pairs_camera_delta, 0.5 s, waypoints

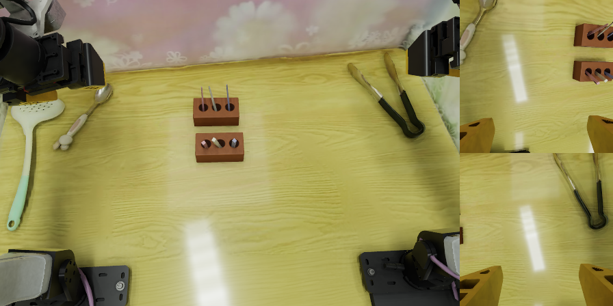R 300 -126 474, -16 4 99, 99 2 16, 59. L -229 -95 472, 19 17 97, 97 -19 -16, 69. Camera 634, 2 -43 -90

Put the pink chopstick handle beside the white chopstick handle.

R: position x=+0 y=+0 z=+0 rotation rx=+0.1 ry=+0.0 rz=+0.0 grip=+1 | L: position x=-26 y=-8 z=-19 rotation rx=+8.9 ry=-5.6 rz=+4.7 grip=+1
